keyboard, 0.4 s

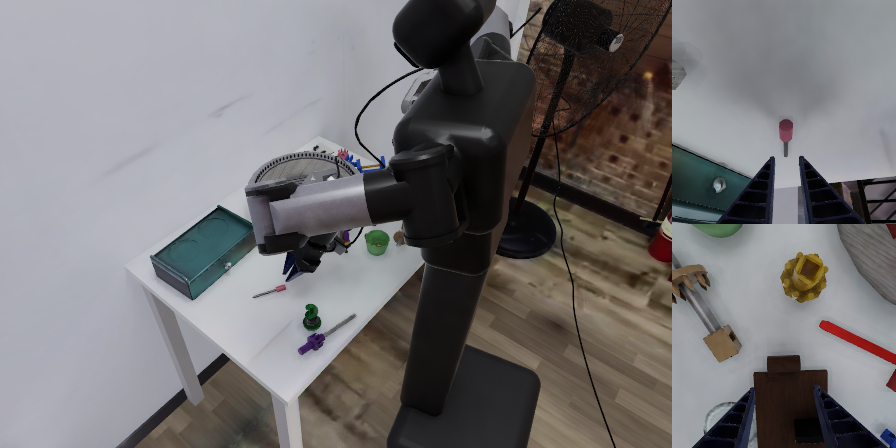R 194 985 1131, -19 97 -18, -72 -1 70, 49. L -117 990 835, -43 90 -10, 37 7 -93, 23. Camera 1044, 0 70 72, 100 -1 0

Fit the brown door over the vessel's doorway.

R> d1 f1 w1 L> x1
